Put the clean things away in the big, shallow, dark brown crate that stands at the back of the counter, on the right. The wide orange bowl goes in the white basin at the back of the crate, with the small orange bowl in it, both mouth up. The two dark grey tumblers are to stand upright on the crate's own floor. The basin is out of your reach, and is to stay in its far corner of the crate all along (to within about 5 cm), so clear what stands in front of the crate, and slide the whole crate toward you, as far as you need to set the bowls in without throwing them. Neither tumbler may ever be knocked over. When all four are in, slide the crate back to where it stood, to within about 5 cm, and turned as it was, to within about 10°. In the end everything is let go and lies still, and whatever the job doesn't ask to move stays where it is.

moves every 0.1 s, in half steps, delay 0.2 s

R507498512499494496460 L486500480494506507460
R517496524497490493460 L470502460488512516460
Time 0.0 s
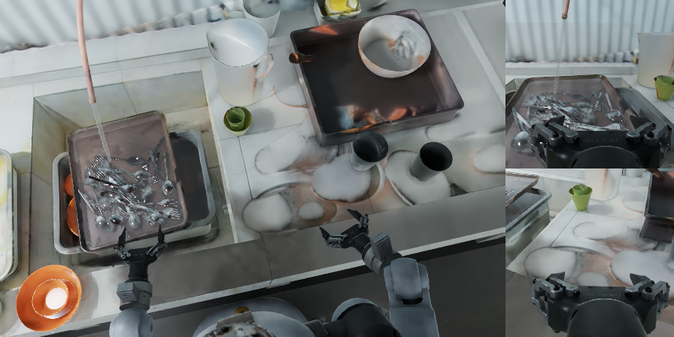C567 R557774329459561568586501551103e594729190 L416770322488527596599499513102e431743158

R526492537498486489460 L459500447485514521460
R530492540496484489479e591474568 L458498443483516521466
R531490542497482487490e596460574 L456498441482516523477
R534494539495482485500 L456498443482516523488
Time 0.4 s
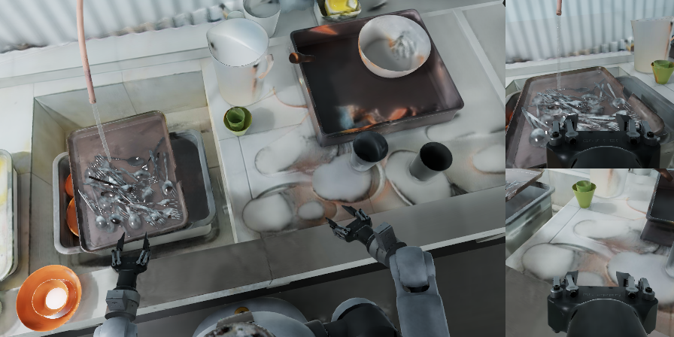C567 R560773332457564564582499557062e600729196 L412771316492533594600508505061e425737153

R532494538497484487500 L458500443482516523500
R533492543496484489500 L456498443482516523500
R533492543496484489500e567442575 L456498443482516523500
R533490545497484487500e564432576 L456498443484516523500
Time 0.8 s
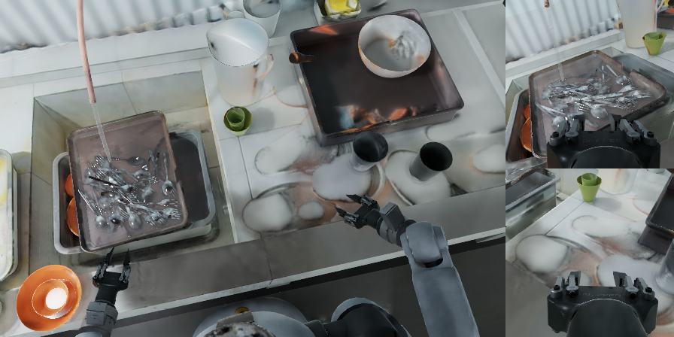C567 R566771340454570555572493569053e618721212 L402771302498545589596525489039e415720145

R534496539495482485500 L456500443484516523500
R532494540497484487500 L454502440482516523500
R533492543497484487500 L454502442482516523500
R533490543496484489500e531442571 L454502442482516523500
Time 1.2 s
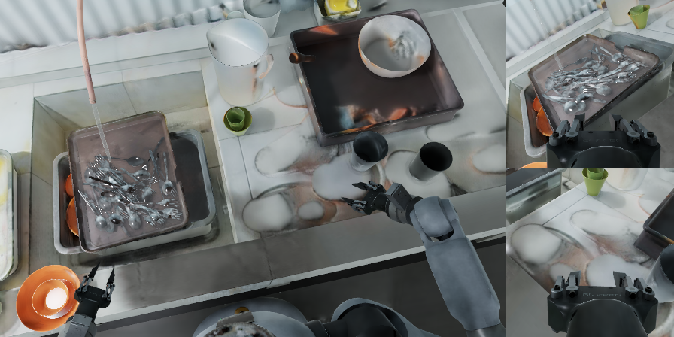C567 R571770348454575547563490577053e629711227 L394771290500555583589538474039e411706141

R535490545497484487500e526438572 L452502442482516523500
R534494539497484487500 L452500440482516523500
R532492540497484487500 L452500440482514523500
R533492543497484487500 L452502440482514523500
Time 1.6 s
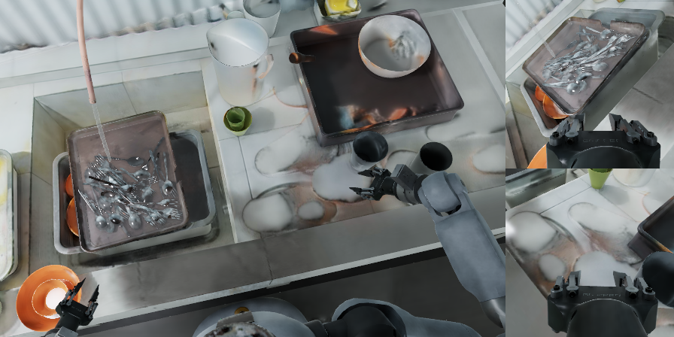C567 R577768356455580539551487585053e635701242 L385771279500565576578548458039e411695138

R533492545497484487500 L452502440482516523500
R534494541494484488500 L452502440482516523500
R523498526497492493500 L469500464489508514500e518510494
R519498523499494494500 L474500469491506510500e522522493
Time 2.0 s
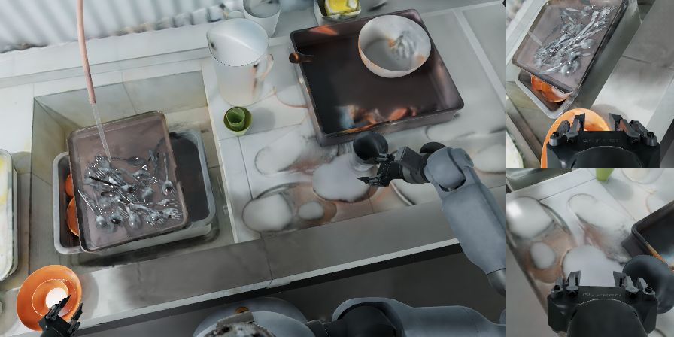C567 R582766363457584533541486590053e636693253 L377771268498573568565553445039e411687137

R518498521497490493500 L470498469491508512500
R521496525498490491500 L469500464489508514500
R515500516497494495500 L483500478494504509500e515512497
R512502511497496495500 L486500482497504505500e517524496
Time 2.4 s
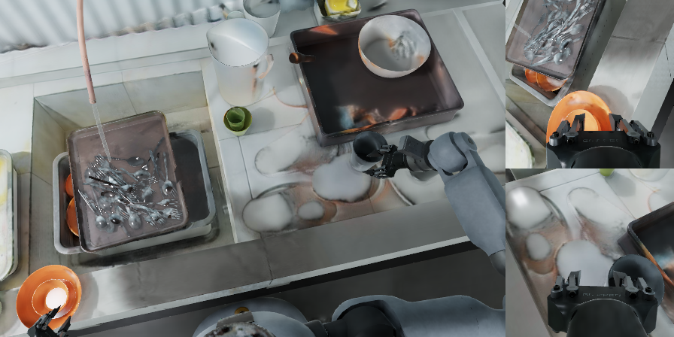C567 R586765369459587528532485594053e636687262 L371772260495579562554554436039e415687135

R510500510499496496500 L486500482497504505500
R510500510499494496500 L482500481494504507500
R510502509 L488500483494504507500
R508500508499498498500 L489500487497502505500e511516498
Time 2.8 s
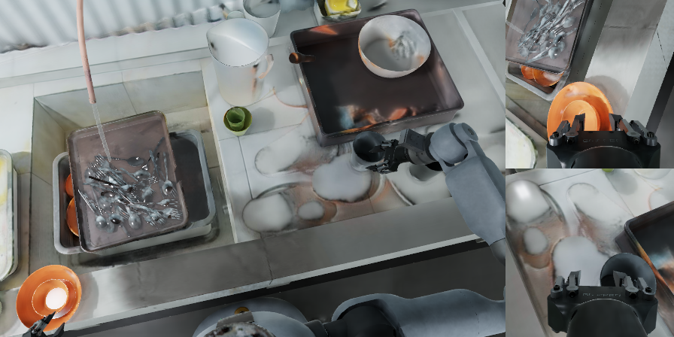C567 R588765371461588525528485595053e635684267 L368772256493580559549554432039e417689135

R505500505 L493500488497502503500e513522499
R505500505499496498500 L492498492497502503500
R505502505 L490500490497502503500
R507502506 L490500490497502503500
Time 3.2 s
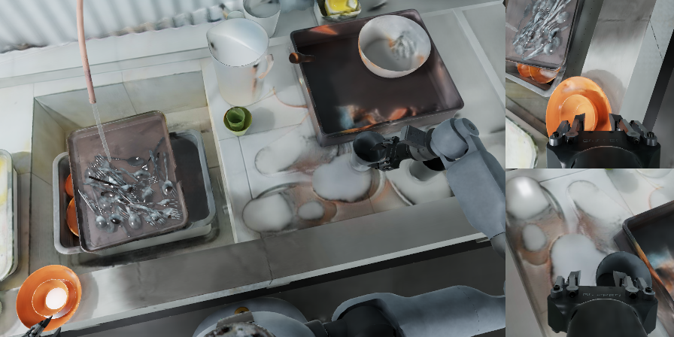C567 R589764373461589524526485596053e635682269 L366772253491582557546554429039e418690134

R505502503 L494500492
L497500495e504510499
L499502498e504510499
hold
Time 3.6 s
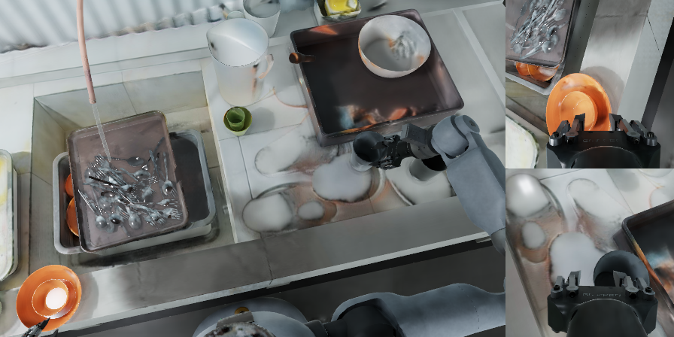C567 R590764374462589523525485596053e634681271 L365772252491583556544554428039e419690134

hold
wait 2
R498524501499498498500 L497524505
R495548503 L495548511
R498564501 L497560514
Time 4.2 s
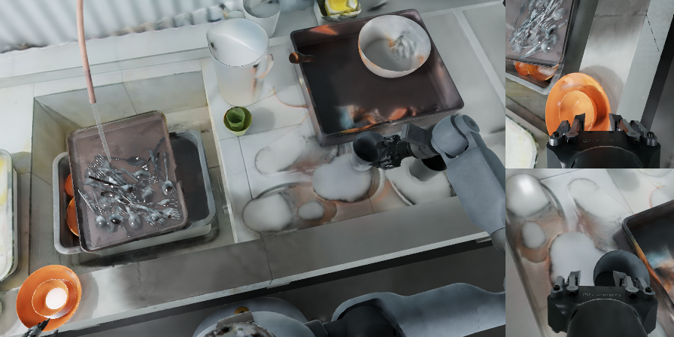C567 R590765374462590523524486596053e634681272 L365773252490583556544554428039e418692135

R500566502 L495562513
R500560502 L495556513
R500554500 L495550511
R502530499500500500460 L499528506500500500462
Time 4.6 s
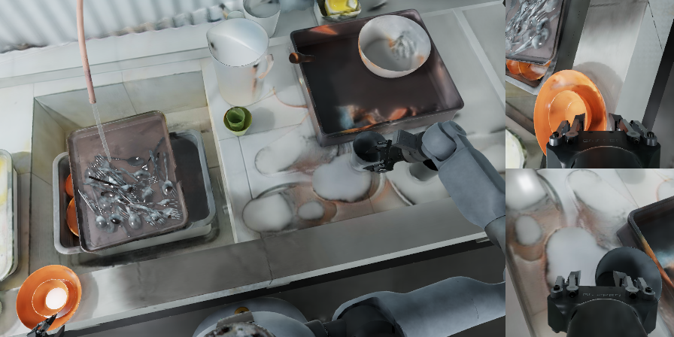C567 R588776375462590523524486596053e633678277 L364784255490582556544554428039e414695137

R502512499500500500460 L500510500500500500462
R501500502500502500460 L498500500500500500474
R502500500500500500477 L500500500500500500494
R500498502500500500492
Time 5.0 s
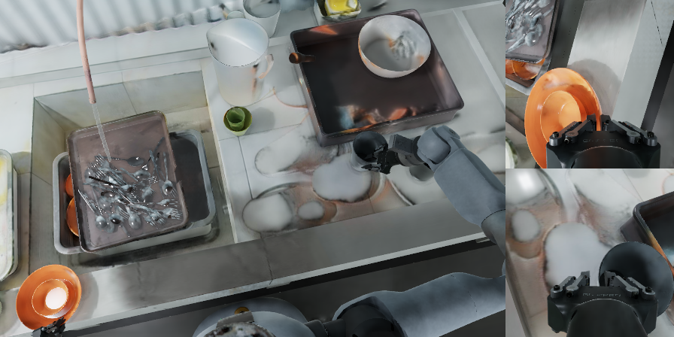C567 R588782375462590522524486596016e632677279 L364789256491583556544554428005e412697138

hold
hold
hold
R500480498 L500478500
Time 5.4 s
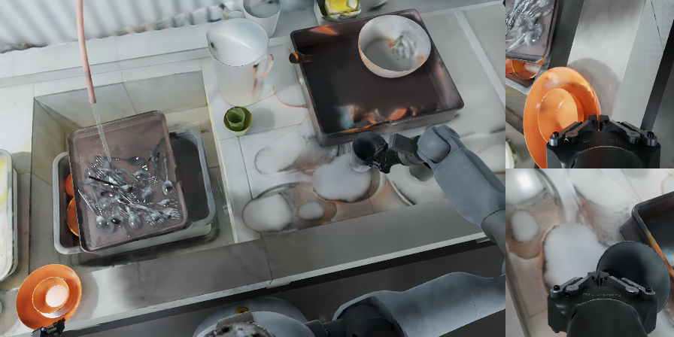C567 R588781376462590523524486596004e632677279 L364789256491583556544554428003e412697138

R500460498 L500458500
R497428503 L500430502
R494404509 L500410502
R491396512 L498406501
R491400512 L498410501
